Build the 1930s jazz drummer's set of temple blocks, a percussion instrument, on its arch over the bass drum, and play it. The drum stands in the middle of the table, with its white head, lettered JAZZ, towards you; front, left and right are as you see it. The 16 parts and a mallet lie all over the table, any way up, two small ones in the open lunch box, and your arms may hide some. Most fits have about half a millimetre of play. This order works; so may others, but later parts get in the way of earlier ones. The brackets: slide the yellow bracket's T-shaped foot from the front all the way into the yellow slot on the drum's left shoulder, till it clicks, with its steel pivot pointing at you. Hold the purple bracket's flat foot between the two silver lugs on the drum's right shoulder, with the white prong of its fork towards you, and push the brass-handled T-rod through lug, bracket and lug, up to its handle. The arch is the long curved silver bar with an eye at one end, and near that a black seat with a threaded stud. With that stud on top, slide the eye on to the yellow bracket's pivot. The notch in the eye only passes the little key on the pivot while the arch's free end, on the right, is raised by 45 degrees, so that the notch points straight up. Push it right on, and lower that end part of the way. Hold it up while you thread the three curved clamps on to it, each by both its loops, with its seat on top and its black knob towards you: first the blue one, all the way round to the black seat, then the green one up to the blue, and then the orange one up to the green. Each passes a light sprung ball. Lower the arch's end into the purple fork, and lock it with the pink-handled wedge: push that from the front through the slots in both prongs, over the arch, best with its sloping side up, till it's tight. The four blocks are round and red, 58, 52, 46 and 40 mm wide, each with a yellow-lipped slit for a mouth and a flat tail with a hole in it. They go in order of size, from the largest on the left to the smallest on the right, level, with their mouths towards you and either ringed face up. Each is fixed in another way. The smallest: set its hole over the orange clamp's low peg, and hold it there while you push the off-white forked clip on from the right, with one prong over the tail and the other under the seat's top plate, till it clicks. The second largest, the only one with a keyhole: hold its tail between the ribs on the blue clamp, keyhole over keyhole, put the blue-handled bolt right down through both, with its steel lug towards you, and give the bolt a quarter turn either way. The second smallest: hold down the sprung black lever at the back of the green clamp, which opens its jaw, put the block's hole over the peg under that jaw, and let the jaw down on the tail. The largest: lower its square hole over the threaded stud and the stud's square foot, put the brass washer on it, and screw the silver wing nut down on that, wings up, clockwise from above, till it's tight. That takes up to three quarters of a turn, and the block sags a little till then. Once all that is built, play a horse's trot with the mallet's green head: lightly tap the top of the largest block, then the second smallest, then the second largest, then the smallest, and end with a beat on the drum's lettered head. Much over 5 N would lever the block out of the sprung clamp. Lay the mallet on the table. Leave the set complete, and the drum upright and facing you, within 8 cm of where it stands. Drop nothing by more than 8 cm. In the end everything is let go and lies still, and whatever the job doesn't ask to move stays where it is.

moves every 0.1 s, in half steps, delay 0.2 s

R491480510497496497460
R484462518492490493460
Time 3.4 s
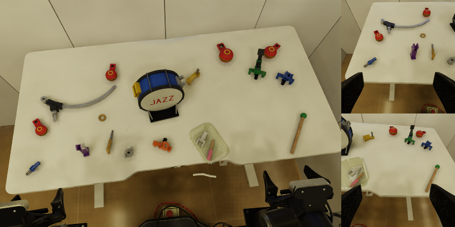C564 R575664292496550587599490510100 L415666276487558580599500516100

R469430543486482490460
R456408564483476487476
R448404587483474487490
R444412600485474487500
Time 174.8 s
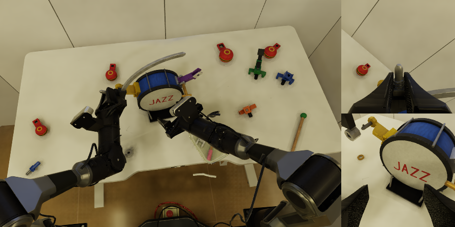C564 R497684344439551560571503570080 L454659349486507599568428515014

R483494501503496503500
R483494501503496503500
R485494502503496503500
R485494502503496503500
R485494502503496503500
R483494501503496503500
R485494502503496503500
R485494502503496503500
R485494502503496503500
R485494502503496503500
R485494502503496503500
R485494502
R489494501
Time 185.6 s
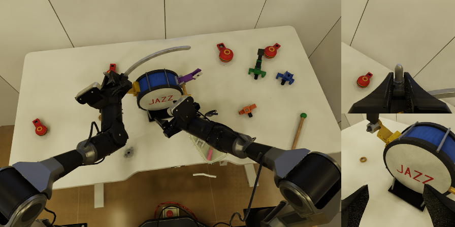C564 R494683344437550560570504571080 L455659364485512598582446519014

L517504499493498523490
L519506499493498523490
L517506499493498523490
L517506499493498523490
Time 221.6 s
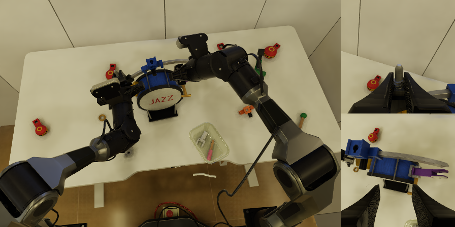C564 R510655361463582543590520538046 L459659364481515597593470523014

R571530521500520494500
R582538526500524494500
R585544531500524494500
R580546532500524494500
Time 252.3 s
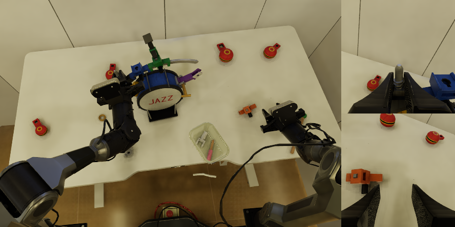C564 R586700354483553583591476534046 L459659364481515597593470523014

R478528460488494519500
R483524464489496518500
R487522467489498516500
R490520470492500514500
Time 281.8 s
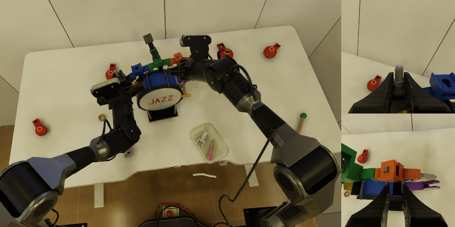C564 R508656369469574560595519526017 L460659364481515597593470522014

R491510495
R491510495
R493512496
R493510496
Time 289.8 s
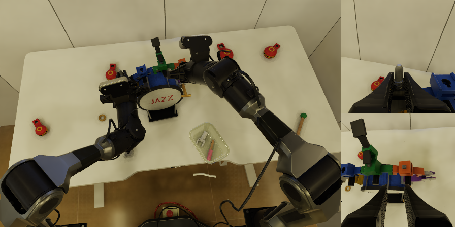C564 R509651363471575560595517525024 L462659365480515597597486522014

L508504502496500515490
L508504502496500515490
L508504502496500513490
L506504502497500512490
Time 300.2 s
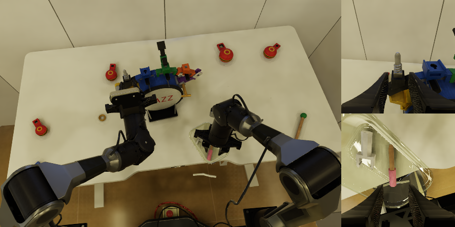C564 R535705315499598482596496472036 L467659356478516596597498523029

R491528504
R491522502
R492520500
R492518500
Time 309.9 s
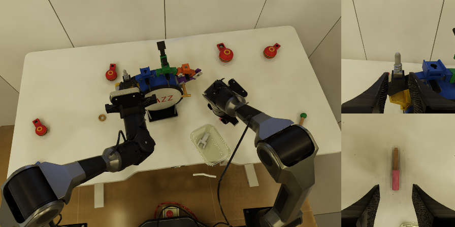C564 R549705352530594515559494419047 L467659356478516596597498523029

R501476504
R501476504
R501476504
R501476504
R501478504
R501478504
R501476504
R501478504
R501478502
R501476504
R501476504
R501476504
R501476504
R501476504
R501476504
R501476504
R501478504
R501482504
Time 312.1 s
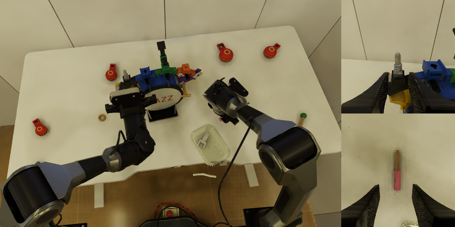C564 R549703352529594517559496419047 L467659356478516596597498523029

R502514501502502499475
R506532502502502499487
R505544504
R506540502
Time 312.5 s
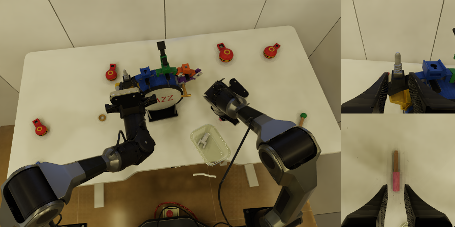C564 R550705352530594518558497419023 L467659356478516596597498523029

R508536502
R509532505
R509528505
R512526503
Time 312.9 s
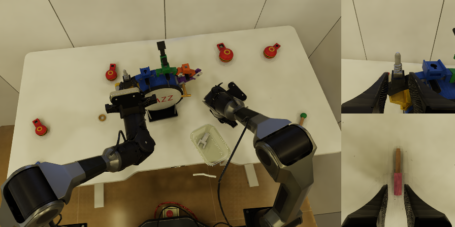C564 R549710353529594519559498420023 L467659356478516596597498523029

R512524503
R513522504
R512522503
R512522503
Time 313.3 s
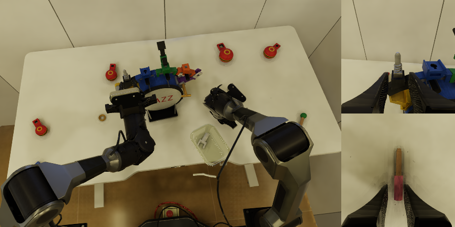C564 R550714353529594519559498420023 L467659356478516596597498523029

R512522503
R512516501
R510512501
R511510499499504498477
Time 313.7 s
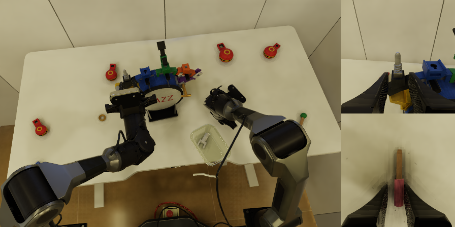C564 R550716354529594520559498420023 L467659356478516596597498523029

R511510497499504498477
R509510498498504499489
R509510496496504499489
R509510496497502497489
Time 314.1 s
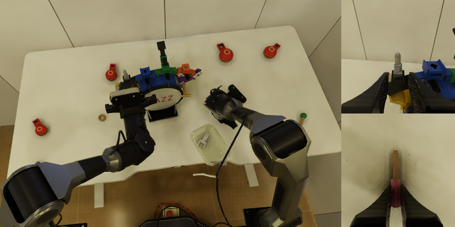C564 R551716354530593520559499419012 L467659356478516596597498523029

R509510496
R507510496
R507510498
R507510498
R507510498
R507510498
R507510498
R507510498
R507510498
R505500497 L502498492503506505500
R505490497 L504498487505512510500
R505464497 L508492473509524519500
R504440495498498499490 L512484464514532525500
R497422489503486497490 L516482459515536527500
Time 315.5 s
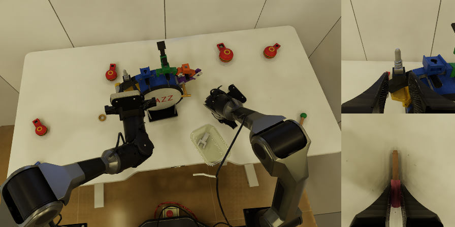C564 R551715354530593519559498419012 L467660354482514597598505518029

R487410488507474496490 L518482459515538527500
R480414482510462493490 L518482459515538527500
R479422471509454490490 L520482458515540527500
R480426467510452488490 L519484457515540527500
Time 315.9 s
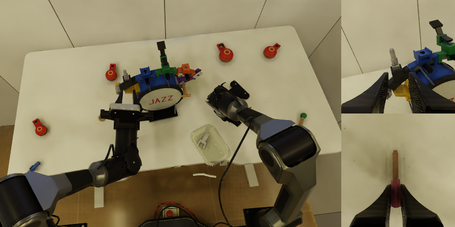C564 R551705352530592524566497425012 L468658347500505600598521499029

R480426469512450489490 L517486457514538529500
R479426471513450489490 L516488459513538529500
R479428473513450489490 L514490458513538529500
R476428474513448489490 L514490458512538531500
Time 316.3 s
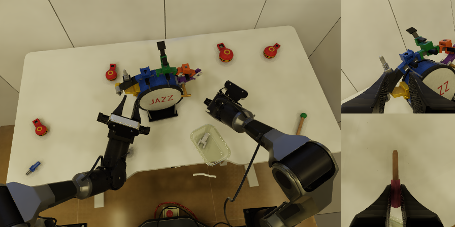C564 R548696347529589535583495445012 L472656340522499597590538480029

R474428474513448489490 L514492458514538531500
R469436477516450488490 L515492456513536533500
R466444480517452484490 L515492456513536533500
R461454483520454483490 L513494456513536533500
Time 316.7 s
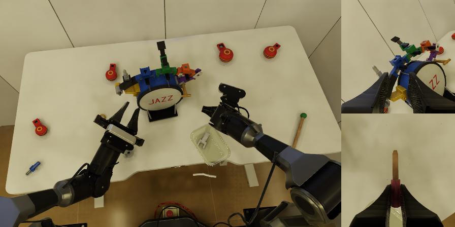C564 R545687343524585546595491469012 L474654333543498590576554465029

R461458485522454481490 L513496454513538533500
R458458486522454481490 L513496454511538532500
R458458486522456481490 L513498454510538532500
R458458486521456483490 L511498453510536532500
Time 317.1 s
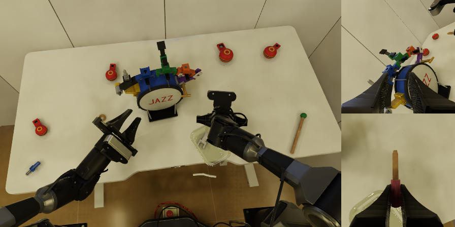C564 R540682340520578559598481492012 L477652326561500579556570456029

R459458484521456483490 L509500455510536532500
R459458484522456481490 L509498455511534532500
R459458484522456481490 L510494457511534532500
R459458484522456481490 L508492467511528526500
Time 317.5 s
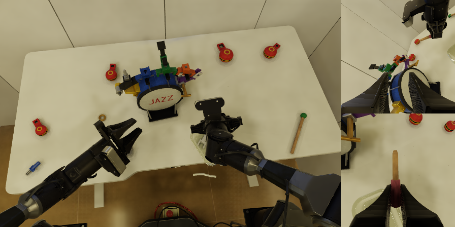C564 R533679338513570570595470513012 L479652318576508564532581451029

R457458483522454481490 L505492476508522521500
R457458483521454483490 L499494489505512512500
R459458482521456483490 L499490498503504503500
R459458482521456483490 L497486503
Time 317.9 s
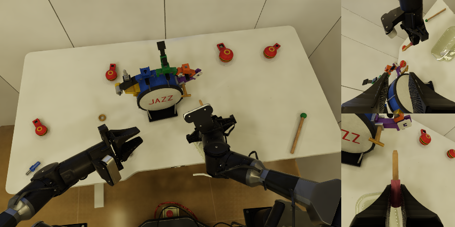C564 R527675335502562578585457532012 L481653312584517552512587452029

R460458480522456481490 L498484506
R460458480522456481490 L498484506
R458458480522456481490 L498484506
R458458480522456481490 L496486507
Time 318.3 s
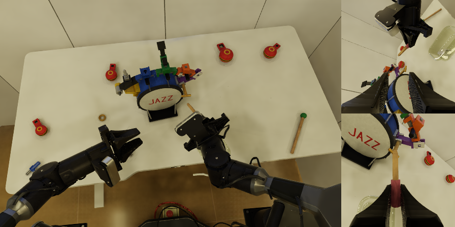C564 R520671333489555583569444546012 L481653312584517552512587452029

R458458480521456483490 L496484507
R460458480521456483490 L496484505
R460458478521456483490 L498484506
R460458478522456481490 L498486506
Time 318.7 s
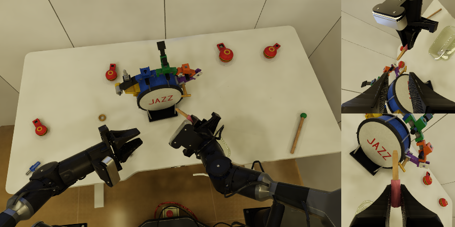C564 R514668330475549584550432554012 L481653312584517552512587452029

R459456478522456481490 L498486506
R459456476521456483490 L496486507
R459456476521456483490 L496486507
R459454476521456483490 L498486508
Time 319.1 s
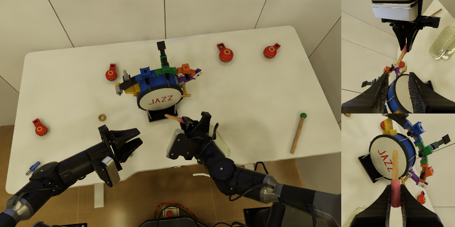C564 R508665327461545580527422557012 L481653312584517552512587452029

R464454479521460485490 L498486506
R474456488517472492490 L498486506
R477454491515476498490 L498486506
R479454492513480499490 L498486506
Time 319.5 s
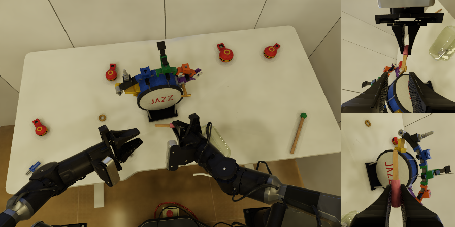C564 R502663323448544573503415553012 L481653312584517552512587452029

R480454490513480499490 L496486507
R480454490513480499490 L496486507
R486458492510486503490 L496486507
R485458494510488503490 L498486506
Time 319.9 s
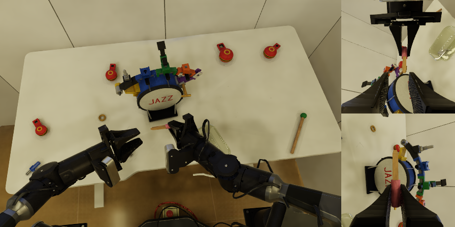C564 R499662322443544569492413549012 L481653312584517552512587452029

R485456494510486503490 L498486506
R487456494509488505490 L498486506
R491460495507492506490 L498486506
R495462496504496507490 L498486506
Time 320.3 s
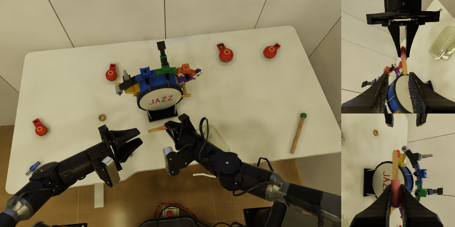C564 R497661321439544566486412545012 L481653312584517552512587452029

R496462499504498509490 L496486507
R496462499504500509490 L496486507
R496462499503500511490 L496486507
R498462499504500509490 L498486506
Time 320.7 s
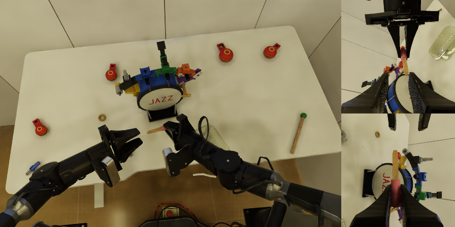C564 R497661321439544565484412545012 L481653312584517552512587452029

R498464499504500509490 L498486506
R498464499504500509490 L498486506
R498464499503500511490 L498486508
R498464499503500511490 L496486507
R497464497503500511490 L496486507
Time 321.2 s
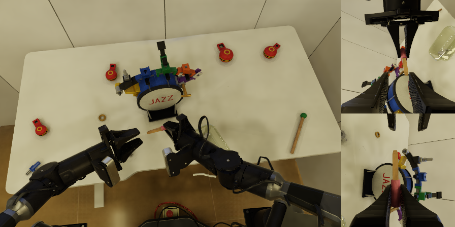C564 R497661321439545565484412545012 L481653312584517552512587452029

R497464497504500509490 L498486506
R499464498504500509490 L498486506
R499464498504500509490 L498486506
R497464497504500509490 L498486508
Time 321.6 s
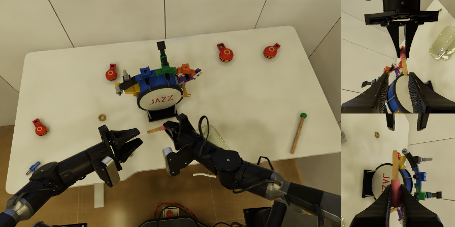C564 R497660321438544565484412545012 L481653312584517552512587452029

R497464497504500509490 L498486508
R499464498504500509490 L496486507
R499464498504500509490 L496486507
R497464497504500509490 L498486506
R497464497504500509490 L498486506
R499464498504500509490 L498486506
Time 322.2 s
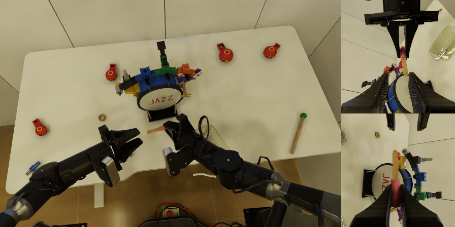C564 R497660321438544565484412545012 L481653312584517552512587452029

R499464498504500509490 L496486507
R499464498504500509490 L496486507
R497464497504500509490 L496486507
R496464499504500509490 L498486506
R496472499502500509490 L498486506
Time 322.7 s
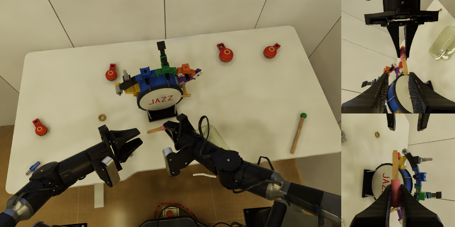C564 R497660321438544565485412545012 L481653312584517552512587452029

R499476498502500507490 L498486506
R499478498502500507490 L498486508
R499478498502500507490 L496486507
R499478498502500507490 L496486507
R499480498502500507490 L498486506
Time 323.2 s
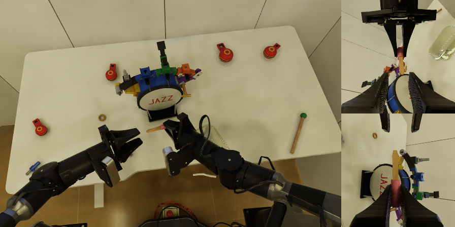C564 R497659321438543566486412544012 L481653312584517552512587452029

R499480498502500507490 L498486506
R499480498 L498486506
R499482498 L496486507
R499482498 L496486507
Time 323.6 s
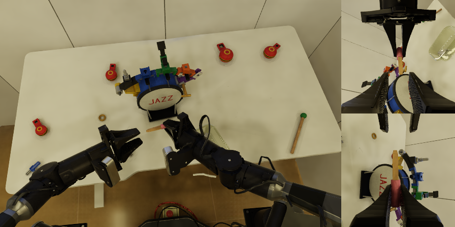C564 R497658321438542566487411544012 L481653312584517552512587452029

R499482498 L505492510501498496509
R499482498 L515496515499498496509
R499482498 L527506522
R499482498 L533512528
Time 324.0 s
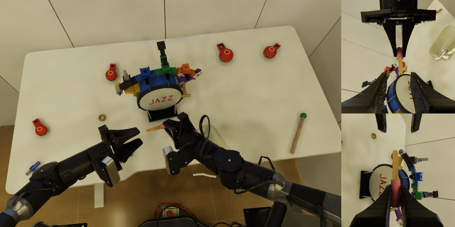C564 R497658321438542566487411544012 L481653312584517552512587452037

R499482496 L524510526499494498500
R499482498 L522506525499494498500
R499482498 L522502525
R499482498 L518502524
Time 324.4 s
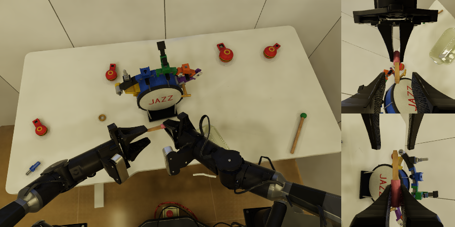C564 R497658321438542566487411544012 L486655314584516552513587452037

R499482498 L514500523
R499482498 L513500520
R499482498 L513500520
R499482496 L513500518
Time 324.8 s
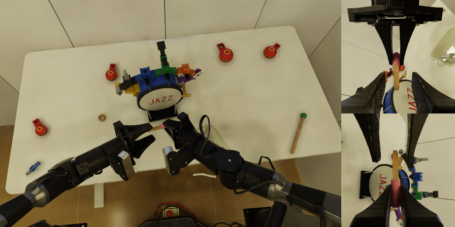C564 R497658321438542566487411544012 L489656316584516552513587452037

R499484498 L513500518
R499488498 L513500518
R497490497 L508498517
R497490497 L504498514
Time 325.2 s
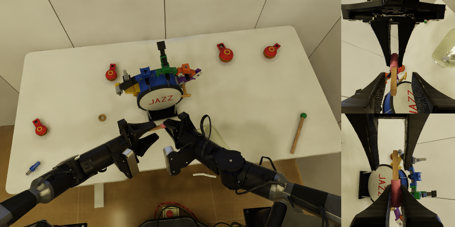C564 R497657321437541566487411544012 L492656318584516552513587452037

R497492497 L501498511498496499463
R498492499 L501498511498496499463
R498492499 L499498510498498499478
R496488499 L501504504498498501494
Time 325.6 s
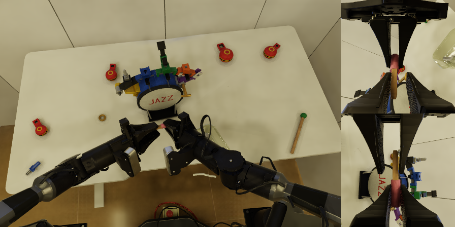C564 R497658321437542566487411544012 L492655319584515553515587452007

R496488499 L500504506498498501494
R496488499 L501506504498498501494
R496488499 L501506504
R496488499 L501504504
R496488499 L501506504
R496488499 L501506504
R496490499 L501504504
R498490499 L501504504
R498490499 L501506504
R498490499 L501506504
R498490499 L501506504
R498490499 L501506504
R498490499 L501506504
R498490501 L501506504
R498490501 L499506504
R498490499 L499504504
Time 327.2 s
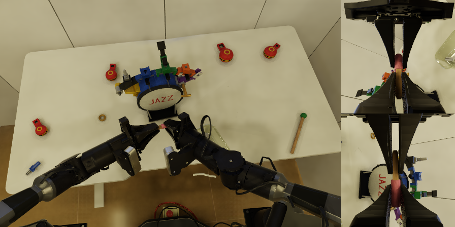C564 R497657321437541566487411544012 L492655319584515553515587452007

R496490499 L499504504
R496490499 L499506504
R498490499 L499506504
R498490499 L499504504
R496490499 L499504504
R496490499 L499506504
R496490499 L499506504
R496490499 L499506502
R496490499 L499504504
R496490499 L499506504
R496490499 L499506504
R498496499499500502490 L499504502
R500500500 L499506502
R500498500500500500516 L498506501
R500500500500500500516 L498506501
R501500498500498500512 L498506501
R501502498
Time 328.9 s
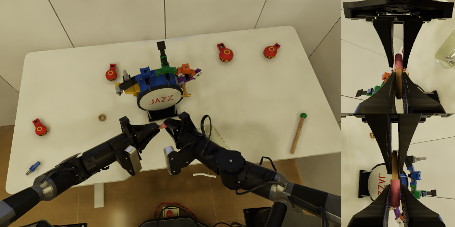C564 R497657322438541567488411543026 L492656319583516553514587452007

L498496499
R502504499 L500496500
R502504501
R502506501
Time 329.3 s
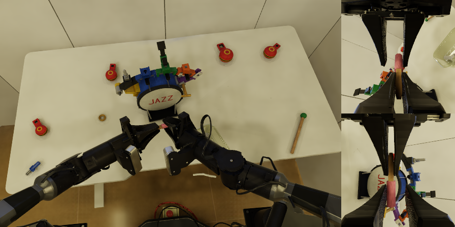C564 R497657321437541566488411543027 L492656319583517553514586451007

R502504501
R502504501
R502506501
R502504501
R502504501
R502504501
R502506501
R502504501
R502504501
R502504501
R502506501
R502504501
R502504501
R502504501
R502504501
R502504501
R502504501
R502504501
R502504501
R502504501
R502504501
R502504501
R502504501
R502504501
R506502493
R511500484
R517496470
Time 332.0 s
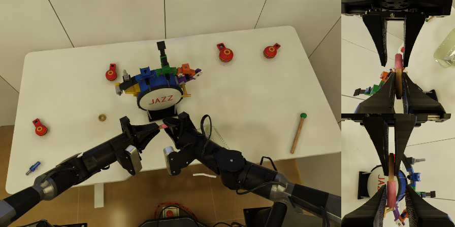C564 R497656321437541566487411543027 L492656319583516553514586451007

R522496460
R521504471
R522510475497504495500
R521510477497504495500
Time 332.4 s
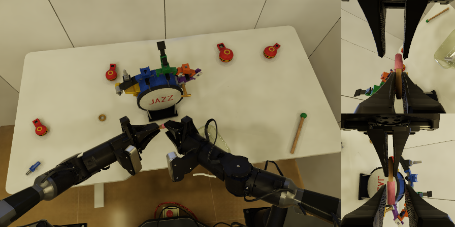C564 R498653316435539565489410543027 L492656319583516553515586451007

R519510476499502496500
R518510480500502494500
R515512485500502494500
R514512487499502496500
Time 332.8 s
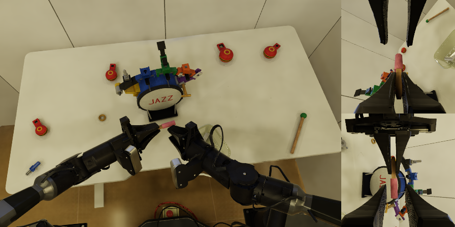C564 R501652312436539566489410543027 L492656319583516553515586451007

R515512485
R515512484
R513512489497504495500
R512514495497504495500
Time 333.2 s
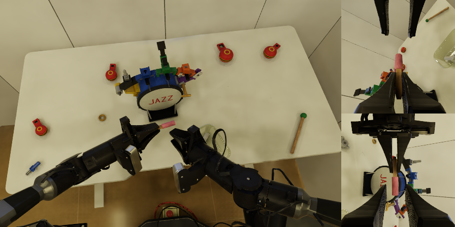C564 R501651310435539565489410542027 L492656319583516553514586451007

R509514498497504495500
R506512500
R504512499
R504510499
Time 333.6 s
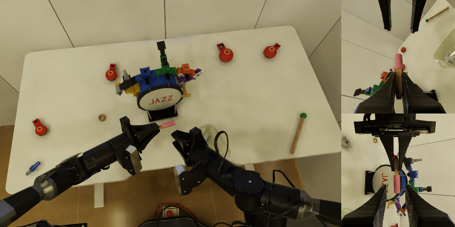C564 R502652309436540566489411543027 L492656319583516553514586451007

R504510499
R506510500
R506510500
R506510500
R506510502
R504510501
R504510499
R504510499
R506510502
R506510502
R504510501
R504510499
R504510499
R504510499
R506510502
R506510502
R504510501
R504510499
R504510499
R506510502
R514504508496504493510 L502502501495500496493
R522498517493508488510 L504504501489500495493
R532488526489512482505 L508506500482500491493
R537482529485514481500 L511508499479500488493
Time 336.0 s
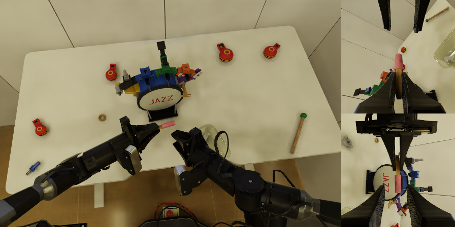C564 R503652310437543565487412545036 L492656319583516553516585450007

R537484529485512479500 L513510499479502488493
R524496517488508484500 L513508499484502491493
R517508513482500489500 L517506499481502488493
R511516513476494491500 L520506497475502485493
